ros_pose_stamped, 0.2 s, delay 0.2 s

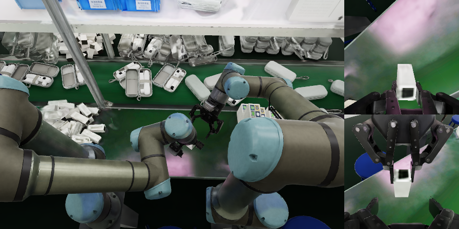R 318 -91 114, -51 41 -75, 63 78 0, 88. L 275 -60 124, 27 -21 -94, 62 78 1, 33. Camera -92 14 964, 50 1 -86, 3 -100 0
right_pose: {position: {x: 0.3179, y: -0.0912, z: 0.1137}, orientation: {x: -0.311, y: -0.883, z: -0.114, w: 0.331}}
right_gripper: {position: 0.0876}
left_pose: {position: {x: 0.2749, y: -0.0597, z: 0.1237}, orientation: {x: 0.325, y: 0.929, z: -0.055, w: 0.165}}
left_gripper: {position: 0.0332}

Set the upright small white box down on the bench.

right_pose: {position: {x: 0.3060, y: -0.0831, z: 0.1025}, orientation: {x: -0.305, y: -0.870, z: -0.128, w: 0.366}}
right_gripper: {position: 0.0600}
left_pose: {position: {x: 0.2746, y: -0.0599, z: 0.1238}, orientation: {x: 0.326, y: 0.929, z: -0.055, w: 0.165}}
left_gripper: {position: 0.0000}
